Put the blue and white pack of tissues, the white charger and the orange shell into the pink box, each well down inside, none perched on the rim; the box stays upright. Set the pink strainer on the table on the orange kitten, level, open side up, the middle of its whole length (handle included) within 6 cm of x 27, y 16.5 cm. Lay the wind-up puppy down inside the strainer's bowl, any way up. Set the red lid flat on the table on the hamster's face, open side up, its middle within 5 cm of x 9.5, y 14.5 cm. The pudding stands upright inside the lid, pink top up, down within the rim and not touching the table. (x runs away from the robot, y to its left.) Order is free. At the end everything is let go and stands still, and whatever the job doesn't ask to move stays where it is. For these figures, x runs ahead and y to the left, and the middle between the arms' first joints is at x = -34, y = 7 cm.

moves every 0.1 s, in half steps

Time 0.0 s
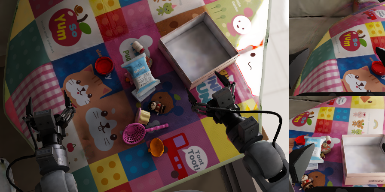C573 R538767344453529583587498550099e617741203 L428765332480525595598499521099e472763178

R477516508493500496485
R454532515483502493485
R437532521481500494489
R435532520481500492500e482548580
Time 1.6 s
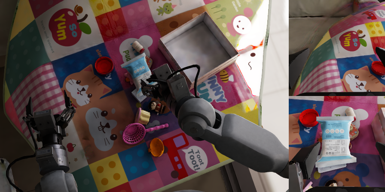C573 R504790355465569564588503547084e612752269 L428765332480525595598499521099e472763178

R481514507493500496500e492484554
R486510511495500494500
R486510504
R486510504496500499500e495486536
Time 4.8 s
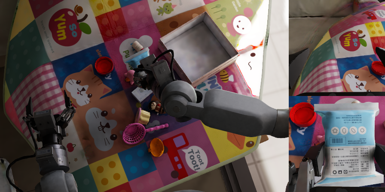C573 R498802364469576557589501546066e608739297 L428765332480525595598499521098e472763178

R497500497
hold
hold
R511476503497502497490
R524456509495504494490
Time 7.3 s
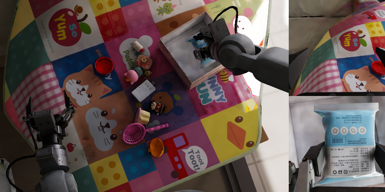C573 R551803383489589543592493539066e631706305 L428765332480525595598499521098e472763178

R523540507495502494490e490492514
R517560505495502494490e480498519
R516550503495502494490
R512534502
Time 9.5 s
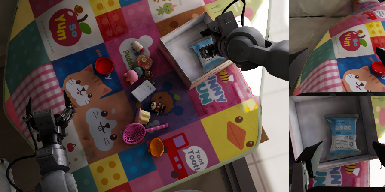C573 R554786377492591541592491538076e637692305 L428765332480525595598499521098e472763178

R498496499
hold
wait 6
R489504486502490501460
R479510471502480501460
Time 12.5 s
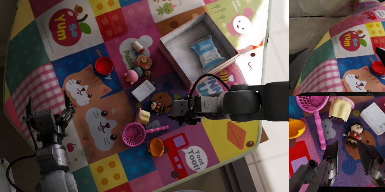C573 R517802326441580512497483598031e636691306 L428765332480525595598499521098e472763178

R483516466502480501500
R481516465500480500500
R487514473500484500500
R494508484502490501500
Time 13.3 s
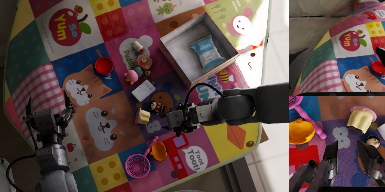C573 R512805318439579504481480596031e632693309 L428765332480525595598499521098e472763178

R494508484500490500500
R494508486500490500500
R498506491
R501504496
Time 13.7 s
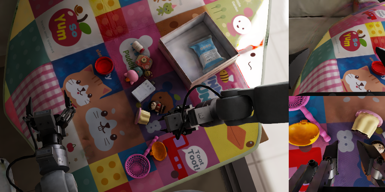C573 R511806316438579501476480595031e631693310 L428765332480525595598499521098e472763178

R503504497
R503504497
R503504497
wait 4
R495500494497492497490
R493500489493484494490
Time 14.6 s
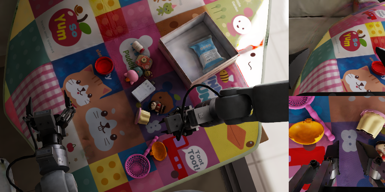C573 R511807314440580496471483594025e630693311 L428765332480525595598499521098e472763178

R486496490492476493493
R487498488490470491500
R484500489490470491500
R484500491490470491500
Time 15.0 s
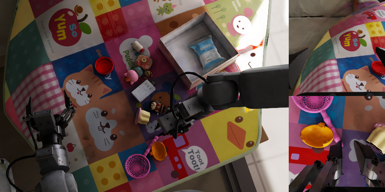C573 R508806310448582477450493587021e621692318 L428765332480525595598499521098e472763178

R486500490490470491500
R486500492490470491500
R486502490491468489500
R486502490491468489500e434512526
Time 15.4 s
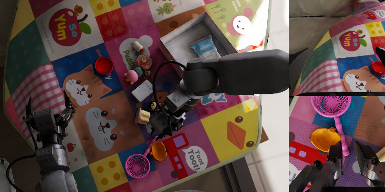C573 R506806305462583459431505572021e608692324 L428765332480525595598499521098e472763178

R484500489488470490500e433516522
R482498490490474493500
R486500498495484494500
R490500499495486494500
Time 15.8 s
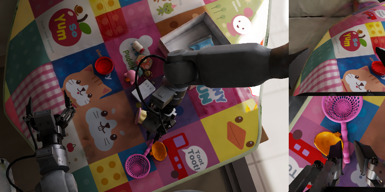C573 R504806303475582448420513558021e596694328 L428765332480525595598499521098e472763178

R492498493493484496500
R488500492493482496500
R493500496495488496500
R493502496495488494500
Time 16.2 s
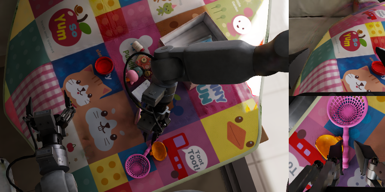C573 R502806301485580442414518548021e588695329 L428765332480525595598499521098e472763178

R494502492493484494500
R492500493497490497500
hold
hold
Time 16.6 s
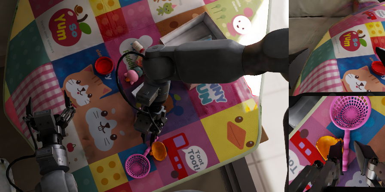C573 R501806300490579439412521542021e582696329 L428765332480525595598499521098e472763178

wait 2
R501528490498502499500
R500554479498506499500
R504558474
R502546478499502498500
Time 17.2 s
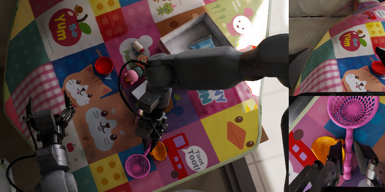C573 R502815297489578439413522544021e582701328 L428765332480525595598499521098e472763178

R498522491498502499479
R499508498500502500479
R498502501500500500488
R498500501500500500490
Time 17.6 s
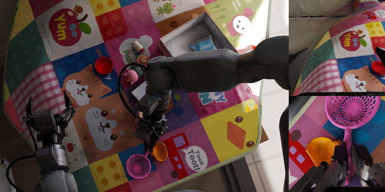C573 R502816296489578439413523545011e581702328 L428765332480525595598499521098e472763178

R498500501502500501490
R498500499502500501490
R498478499
R500454500
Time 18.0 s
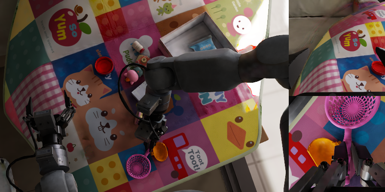C573 R502814296489579439414522545011e582701328 L428765332480525595598499521098e472763178

R498440501492512500490e535484500
R491438502486522498490e545494497
R489452507488522498490
R486460506490518499490
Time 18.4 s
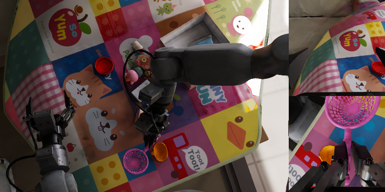C573 R501804297482574435421528554011e589699328 L428765332480525595598499521098e472763178

R491478502494510500490
R498492501
R498496499
R496496499
R496496499
R497496497
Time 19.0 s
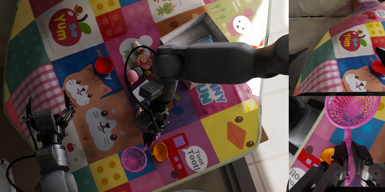C573 R500802297480573435422529556011e590699328 L428765332480525595598499521098e472763178

hold
hold
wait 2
R491490508496508499490
R483482516492516500490
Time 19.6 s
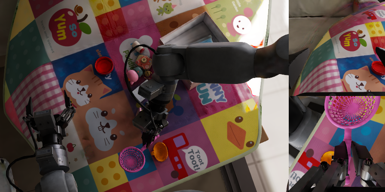C573 R499800297477571434424530558011e590699328 L428765332480525595598499521098e472763178

R470486531487526500490
R461494539484532499490
R459500546482534499490
R457502546484534499490
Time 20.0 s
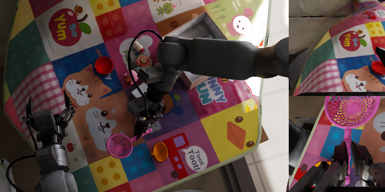C573 R491798304462563432439538569011e590703327 L428765332480525595598499521098e472763178

R455506545484534497490
R455508545484534499490
R455508547484534499490
R457510546482534499490
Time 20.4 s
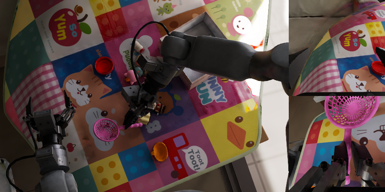C573 R481798313446554435457548576011e589709325 L428765332480525595598499521098e472763178

R455510545484534499490
R455512545484534499490
R456510543482534499490
R456510543482534499490
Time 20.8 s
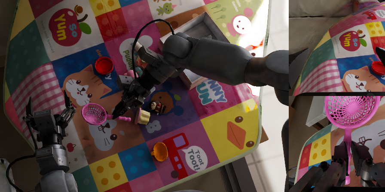C573 R471800321431546444477559577011e587716322 L428765332480525595598499521098e472763178

R456510543484534499490e496542478
R456512543484534499490e496542478
R454508543482534499490
R456510541482534499490
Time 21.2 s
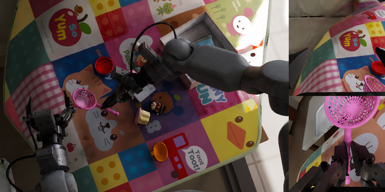C573 R462801330419540458496569572011e585723318 L428765332480525595598499521098e472763178

R456512541484534499490
R459516540482532499490
R457514539481532501490
R457518539484534499490
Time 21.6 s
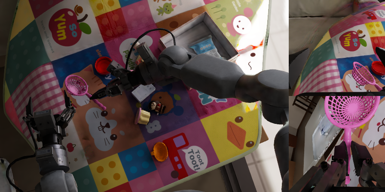C573 R453804339410535474513578561011e583729314 L428765332480525595598499521098e472763178

R460524536482534499490
R461526534481532501490
R469536528484532499490
R478544525484530499490
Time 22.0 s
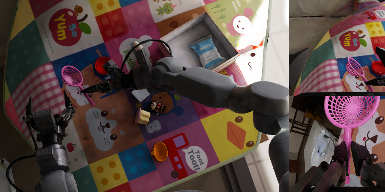C573 R445809346406533491526585546011e579736309 L428765332480525595598499521098e472763178

R489540509490518499490
R497536503496508499490
R501520504498504499516
R503510503498502499516
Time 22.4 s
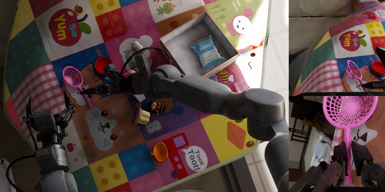C573 R444815347406533496528587541016e576739306 L428765332480525595598499521098e472763178

R501504502501500498513
hold
hold
hold
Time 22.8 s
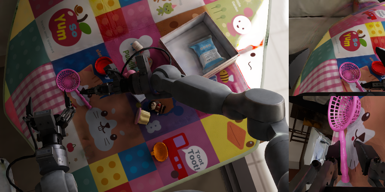C573 R444815347406533496529587541025e577739306 L428765332480525595598499521098e472763178

hold
R520490510501500496500
R542478521502500494500
R558472522508498481540
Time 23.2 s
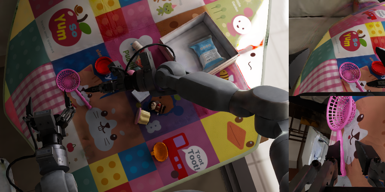C573 R451814349408539497534584542030e583736308 L428765332480525595598499521098e472763178

R559474513512496468540
R552468495512494466540
R552472486512494466537
R557478484512492466525
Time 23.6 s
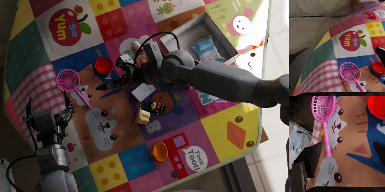C573 R464811351422563499554568550083e596728312 L428765332480525595598499521098e472763178

R559480484512492466513
R559482484512494466500
R560486482512494466500e523444528
R560488482513494464500e514438531
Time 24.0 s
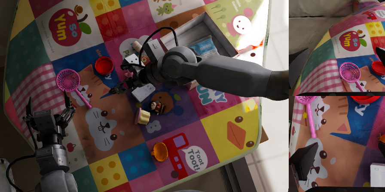C573 R478809349441581503568547557091e602719316 L428765332480525595598499521098e472763178

R565490486513492462500
R563492483513492464500
R558494486512494466500
R535496488506496479500e491456524
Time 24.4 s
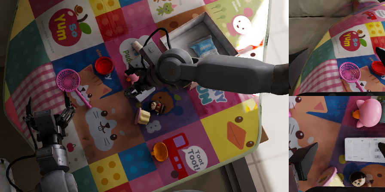C573 R491808347463592509574524562091e603712320 L428765332480525595598499521098e472763178

R526500491505496485500e486450525
R537504496508496479500
R534506491506498481500
R524502490504498487500
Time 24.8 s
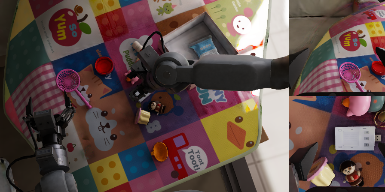C573 R497808347475596513576511564091e600705323 L428765332480525595598499521098e472763178

R516502494503498490500e484458520
R512506495502498492500e477450522
R515508500503498490500
R516514496503498490500
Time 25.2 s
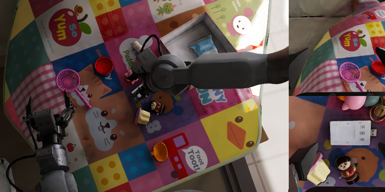C573 R499809346480597514576506565091e597699326 L428765332480525595598499521098e472763178

R513512498503498490500e475474513
R513512498503498490500e470466516
R510506503502498492500
R508506500
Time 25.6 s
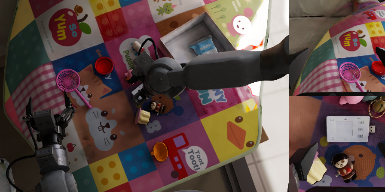C573 R501810345485598515575501566091e592696328 L428765332480525595598499521098e472763178

R504502501
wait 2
R501522502
R499544504
R500548500
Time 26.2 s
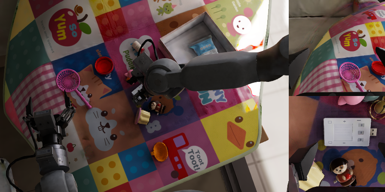C573 R501815346486598516575500566091e591697328 L428765332480525595598499521098e472763178

R501540498e475498505
R500520500500502500463e481488507
R503506503502500499463
R501500502502500501472
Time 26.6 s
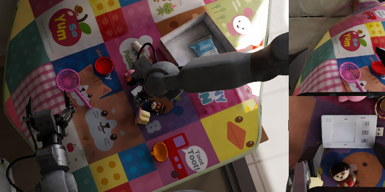C573 R501819346486598516575500566073e588697329 L428765332480525595598499521098e472763178

R502502501500500500482
R501502498500500500482
R501502498500500500482
R502474501500494500490
R502446501500490500490
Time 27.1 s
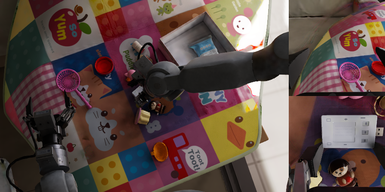C573 R502816346486598515573500568073e589694329 L428765332480525595598499521098e472763178

R504432514500484500490
R509432519499482502490e514428508
R506458516501490502490e507448506
R506486508
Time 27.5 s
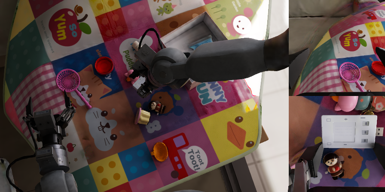C573 R503805349484598515567500574073e592685330 L428765332480525595598499521098e472763178

R504504495
hold
hold
R514482517500490500490
R528464533500482500490
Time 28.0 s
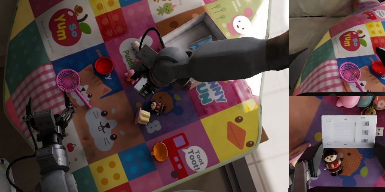C573 R505804350483598513562501578073e593683330 L428765332480525595598499521098e471763178

R540462556502482501490e524444497 Le460492486
R541472558502482501490e511436499 Le451490483
R550478563504480499490
R535486544502490499490
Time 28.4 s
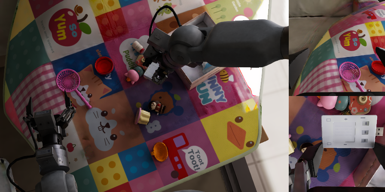C573 R512799360481597511551500586073e597673329 L428765332480525595598499521098e467762176

R534490541501492498490e492458500 Le462490489
R536488546502482501490e490450499 Le454488486
R543484559504484499490
R546488556502486499490
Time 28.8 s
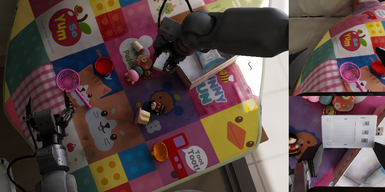C573 R519797368480597509540500592073e596666329 L428765332480525595598499521098e463761175

R543488559502482499490
R534490548502490499490e479466500 Le469490493
R532492547502490501490e473466500 Le469490493
R540494549502482499490
